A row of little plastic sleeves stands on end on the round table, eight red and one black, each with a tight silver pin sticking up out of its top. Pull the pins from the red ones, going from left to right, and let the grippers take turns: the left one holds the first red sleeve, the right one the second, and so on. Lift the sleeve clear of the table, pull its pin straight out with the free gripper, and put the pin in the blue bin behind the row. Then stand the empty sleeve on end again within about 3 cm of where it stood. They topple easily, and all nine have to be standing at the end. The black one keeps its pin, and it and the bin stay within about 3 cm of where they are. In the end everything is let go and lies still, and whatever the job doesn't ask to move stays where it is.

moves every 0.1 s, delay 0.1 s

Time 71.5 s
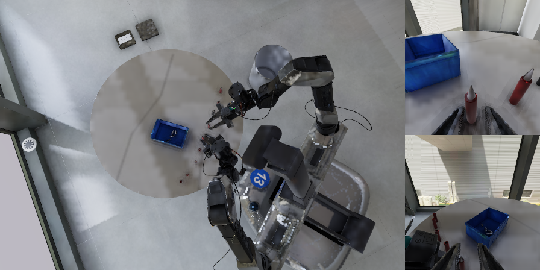C580 R505734301418542460456500590021 L501763295446559560574500567019

L498499500500500501488
L499499499500500501491
L500494499500500500491
L500490499500500500491
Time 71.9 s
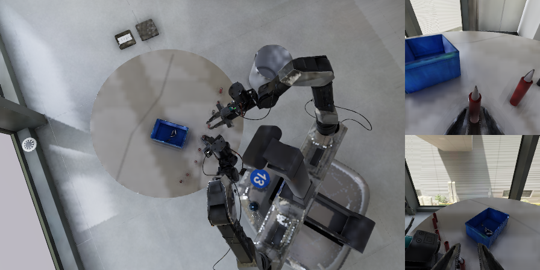C580 R505734301418542460456500590021 L500763295446559560574500567010

R497500496499496502500 L499484498501503500491
R495500491498493503500 L498482497501506500491
R492501488497489504500 L496480494501508500491
R491503485496486505500 L494479491500509500491
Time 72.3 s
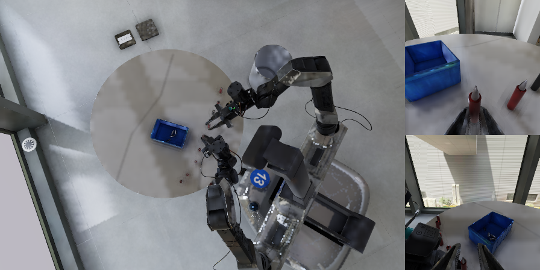C580 R504733299420538453449500586021 L500758295450559563578500562010

R490505487496486505500 L491479489500510500491
R491506487496487504500 L490478489501510501491
R494506492498492502500 L491485491501505501491
R495506493498493501500 L492488492501504500491
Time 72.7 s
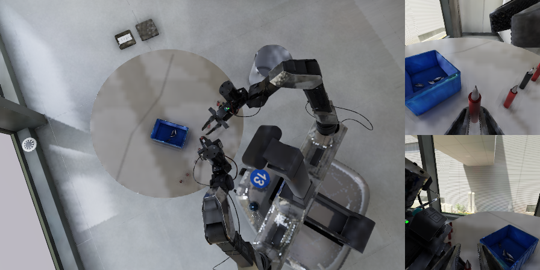C580 R501732294428529437434499575021 L498752292459559570586500551010

R496504492497492502500 L495489492500506500491
R495504493497493502500 L495491491499505500491
R497505495498495500500 L494490494
R497505495498496500500 L495492495500502501491
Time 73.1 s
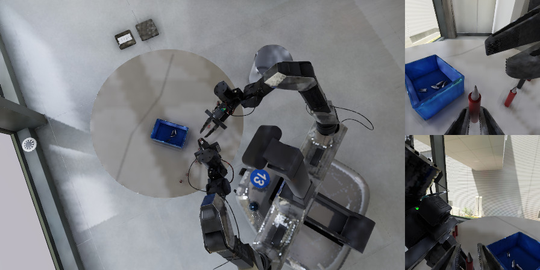C580 R499732291433524429427499568021 L497749289464559572590499544010

R496504495498496501500 L497493495500503501491
R496504494498495501500 L496493494500503500491
R496505494498495501500 L496494494500503500491
R497505495499497500500 L496494495
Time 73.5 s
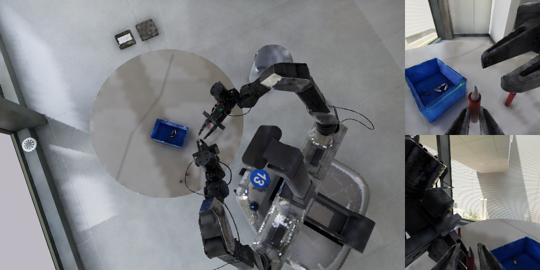C580 R498733289437521425423499564021 L496747288467559574591500541010

R498505497 L498497497
R500502498 L500499498
hold
hold
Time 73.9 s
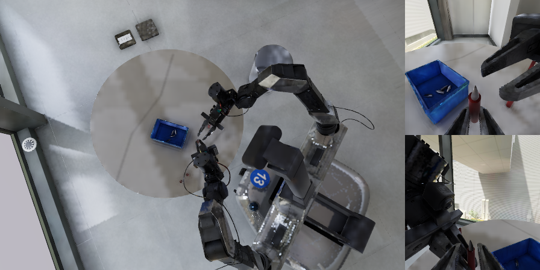C580 R497734288439521424422500562021 L495745287468559574592500540010

R500501498 L501501499
L501501499
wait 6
R497500497
R493500494
R492501492
R493503491
R495503492
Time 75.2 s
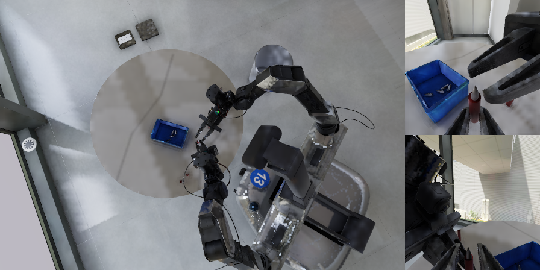C580 R495733286439520423422499562021 L495745287468559574592500540010

R496503493
R497504497500500500487
R499505499500500500487
R500504500500500500493
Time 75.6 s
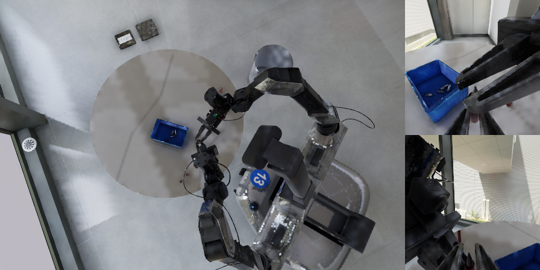C580 R493735284439521423421500562012 L495745287468559574592500540010

R500502501
R499501501500500500492
R499501501500500500493
R500497501
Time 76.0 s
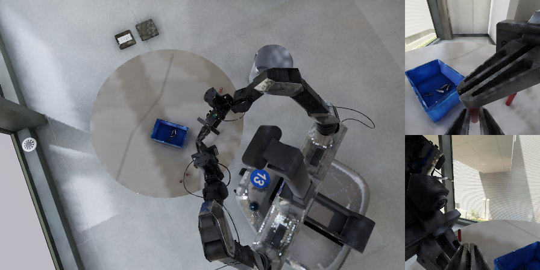C580 R493735284439521423421500562004 L495746287468559574592500540010

R500493501
R500485501
R500477501
R499479501
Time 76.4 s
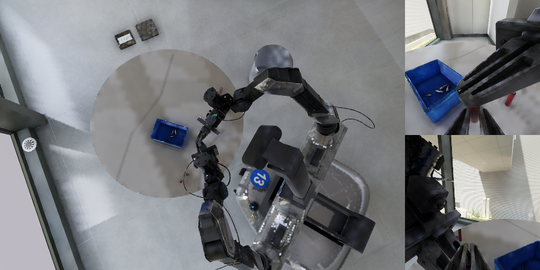C580 R493735284440522423421501562004 L495745287468559574592500539010

R499488501
R500497501
hold
hold
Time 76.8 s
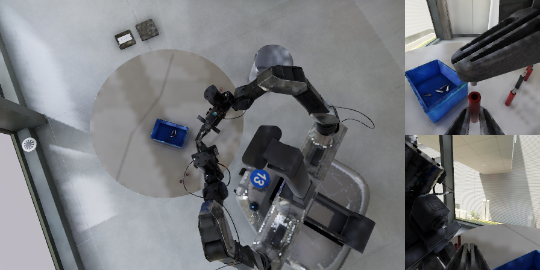C580 R493729284439520423421499562004 L495745287468559574592500539010

R490499503501504499496
R479498507502508498496
R470498509504512497496
R466501510505515495496
R467504509504516495496
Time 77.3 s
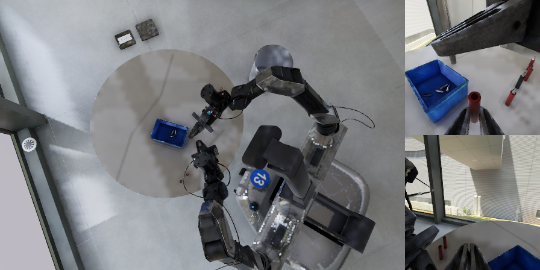C580 R484729288430526434431499572004 L495745287468559574592500539010

R469508508504516495496
R472514507504516494496
R473518506503516493496
R477524504503516493496
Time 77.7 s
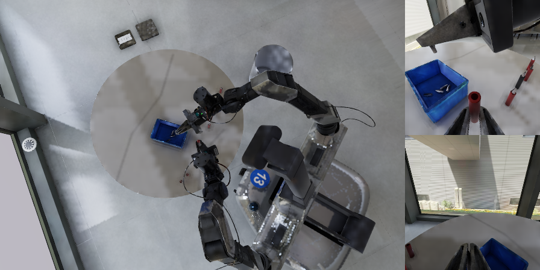C580 R473730293419535452449499586004 L495745287468559574592500539010

R480528503503517493496
R484533501502516493496
R487535500501516493496
R491536499501514493496
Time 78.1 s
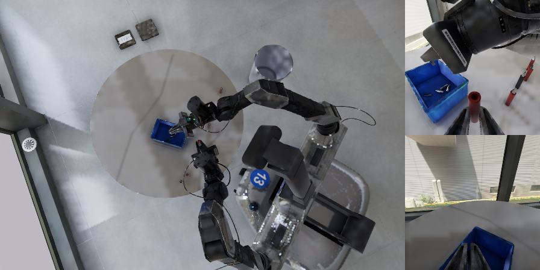C580 R465742297414546478475500597004 L495745287468559574592500539010

R494533497501511494496
R496527497501508496496
R497521497500506497496
R498511498500503499496
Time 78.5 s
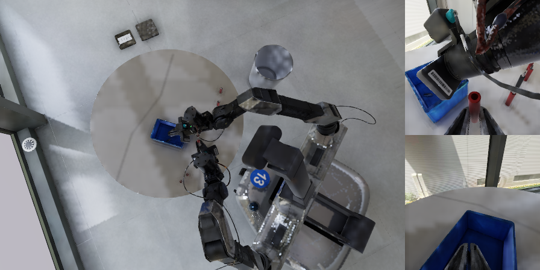C580 R463752297415552491489500599004 L495745287468559574592500539010

R498504498
R499501500500500500514
R499499500500501501512
R502489502500501500508
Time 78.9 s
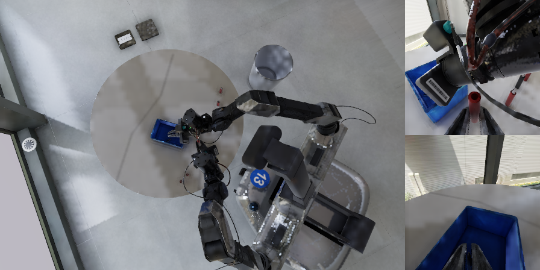C580 R462755297416553493492500600011 L495745287468559574592500539010

R504479503
R509468509
R513463515
R513467515500500500500
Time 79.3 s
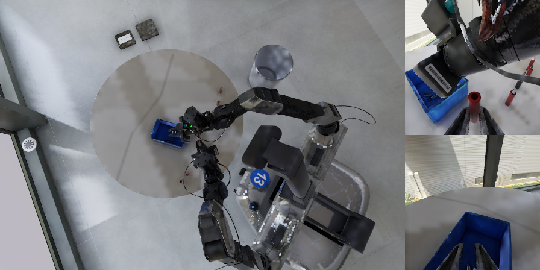C580 R464748298416554493492500600015 L495745287468559574592500539010

R519472515
R527477515
R529479514500500499500
R531481513 L502505503500498500491
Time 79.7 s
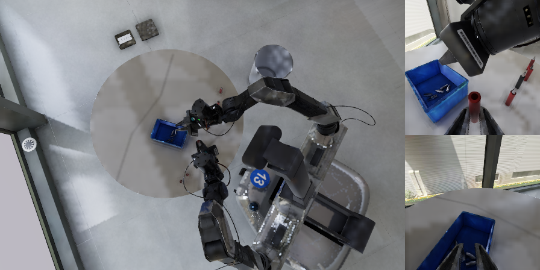C580 R472742301417556493491500600015 L495745287468559574592500539010

R534486512 L504510506500495500491
R537492510500500499500 L507513508500495500491
R536496509 L511518511499493499491
R536499509 L512520512499490499491
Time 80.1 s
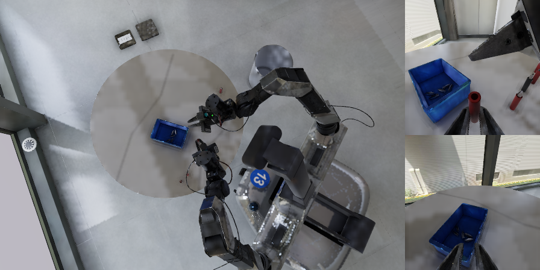C580 R486738305418557492490500600015 L495748289461558571588501547010

R536504507 L514522513499490499491
R535510507500501499500 L513521513500491499491
R533513508 L512521511499492499491
R532516507500500499500 L510520510499493499491
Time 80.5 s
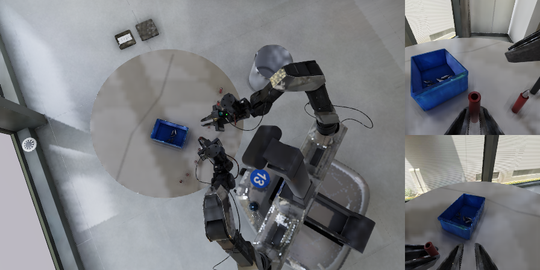C580 R498741306418557492490500600015 L497753292452559565580500560010

R531520507 L508519508500495500491
R529523507 L506518505500496500491
R522520506500501498500 L505515503
R516517504 L504512502
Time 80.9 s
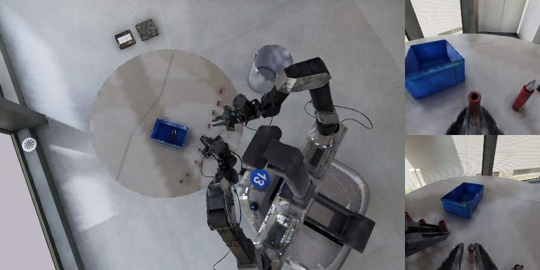C580 R510748307418557492490500600015 L499760294446559560574501567010

R512514503 L502510502
R509511502500500500511 L501507501
R505508502501500499511 L501505500
R501502502500500500506 L500502500500500500519
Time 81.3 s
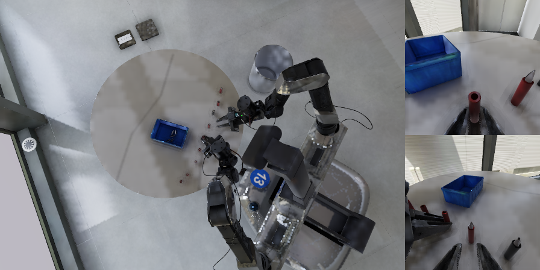C580 R516754308419559492490500600022 L500763295446559560574501567010

R500501502 L500501501500500500519
R500501502 L505495496500500500514
R500501502 L510491490
L512481487502504501500
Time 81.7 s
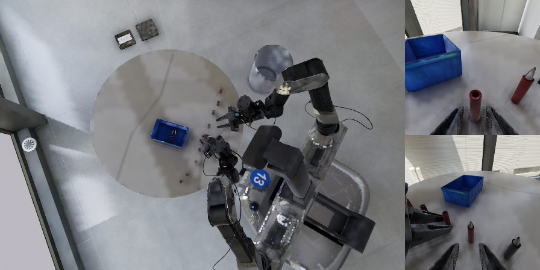C580 R516754308419558492490500600025 L501763293445560559574501567027

L512471489504508502500
L504462494506512503494
L497457500507514504494
L492466500506508503500
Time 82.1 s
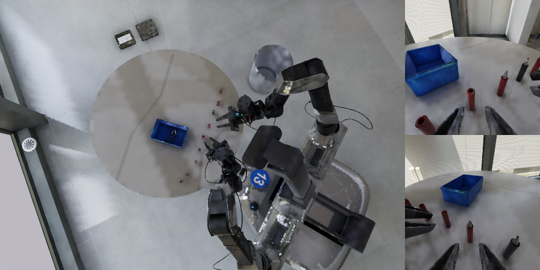C580 R516754308419558492490500600025 L505754290453556568583501556024

L489470502506507502500
L490475503505509502500
L488476503504508502500
L488479503504504502500
